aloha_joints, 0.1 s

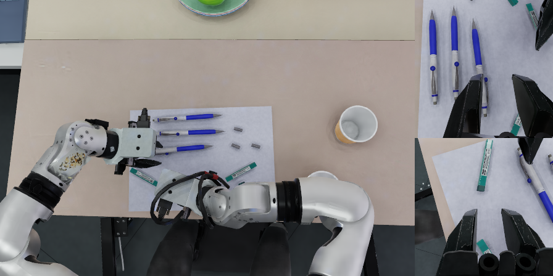R joints -77 -36 74 -25 88 47 -27, 209 72 52, 21 59 -78, 96 -30 3, 23. L joints -69 74 -71 5 -44 7 -63, 272 114 68, -3 -65 -76, -100 3 2, 28. Camera 164 -25 864, 18 5 -98, 3 -100 -5
[-1.202, 1.295, -1.246, 0.089, -0.761, 0.125, -1.104, 0.34, -1.348, -0.629, 1.283, -0.430, 1.542, 0.822, -0.470, 0.28]

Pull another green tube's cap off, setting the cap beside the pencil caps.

[-1.210, 1.303, -1.242, 0.088, -0.765, 0.137, -1.097, 0.34, -1.311, -0.541, 1.271, -0.418, 1.642, 0.794, -0.683, 0.29]
